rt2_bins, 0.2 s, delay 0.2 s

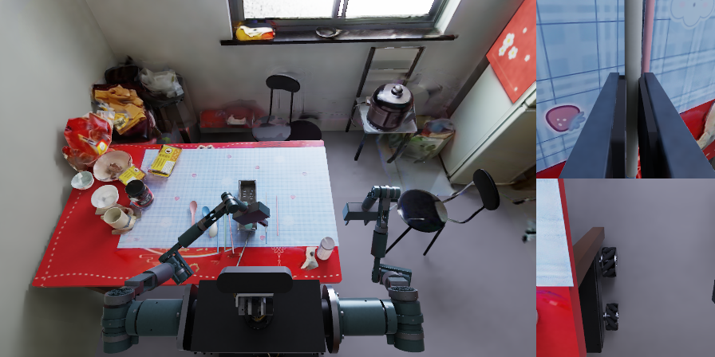R 427 -416 124, 1 2 -100, -1 -100 -2, 80. L 449 3 72, -5 -53 -84, 3 -85 53, 4. Camera -90 -40 1320, 54 2 -84, 0 -100 -2

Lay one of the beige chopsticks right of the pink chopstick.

0 128 128 128 128 128 128 0 127 86 120 124 124 129 248
